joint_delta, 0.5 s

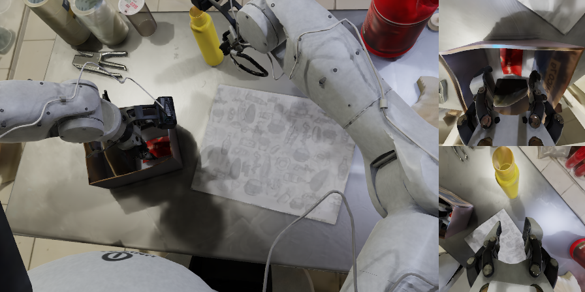R joints -9 -61 19 -74 -15 -2 63, 580 -70 191, 36 42 -83, 70 -71 -6, 47. L joints 152 62 -127 -103 -4 -8 -33, 377 142 74, 5 -16 -99, -95 -30 0, 69. Camera 158 -195 863, 26 19 -95, 8 -98 -18

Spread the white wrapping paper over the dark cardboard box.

R471571502399512610530498 L405478480458440475440501
